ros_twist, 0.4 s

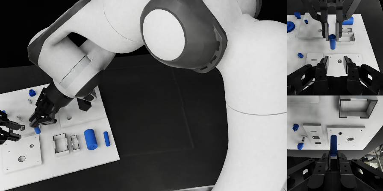R 421 225 108, -11 70 -70, -99 -16 -1, 15. L 403 290 89, 10 -70 -71, -99 -14 0, 32. Camera -200 -7 858, 66 -9 -74, -14 -99 0

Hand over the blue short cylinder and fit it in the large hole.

right_twist: {linear: {x: -0.016, y: 0.024, z: -0.001}, angular: {x: 0.00, y: 0.00, z: -0.01}}
right_gripper: {position: 0.000}
left_twist: {linear: {x: 0.000, y: 0.000, z: 0.000}, angular: {x: 0.00, y: 0.00, z: 0.00}}
left_gripper: {position: 0.032}
